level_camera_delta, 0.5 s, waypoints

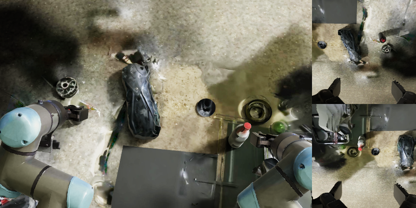R 323 928 274, 9 88 47, -99 2 15, 88. L -255 948 367, 7 87 48, -99 1 13, 88. Camera 1724, 0 93 37, 100 0 0

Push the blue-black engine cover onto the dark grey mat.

L529640629498489500500
